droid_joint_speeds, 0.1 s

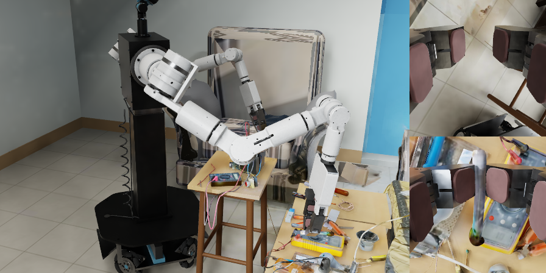R joints 145 -55 80 57 34 -120 9, 417 -736 96, -10 9 -99, 36 93 5, 15. L joints -136 -81 129 -78 -46 86 -37, 682 189 141, 20 -39 -90, -11 -92 38, 40. Torso joints 16. Base. Camera -375 -1901 956, 31 89 -34, 95 -33 0

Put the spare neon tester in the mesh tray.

[-0.14, -0.05, 0.33, 0.09, -0.11, -0.02, 0.76, 0.86, 0.00, 0.00, 0.00, 0.00, 0.00, 0.00, 0.00, 0.61, 0.000, 0.000, 0.000, 0.01]
